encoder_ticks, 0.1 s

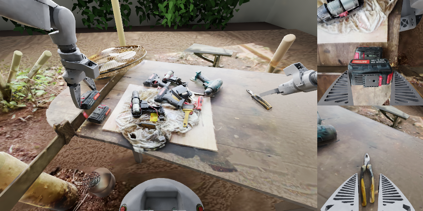R joints 67 -69 -152 -60 86 -20 28, 632 -622 73, 58 2 -82, 21 -97 12, 57. L joints -86 47 155 -95 -29 11 -65, 521 376 135, 1 12 -99, -97 24 2, 115. Base. Head 0 45. Camera 47 24 559, 71 0 -71, 0 -100 0
2812,1260,320,1364,3023,1816,2363,57,1071,2581,3811,972,1722,2172,1307,115,0,0,2048,2048,2564

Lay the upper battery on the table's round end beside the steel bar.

2812,1260,320,1364,3023,1816,2363,59,1065,2578,3819,973,1713,2169,1307,75,0,0,2048,2048,2564
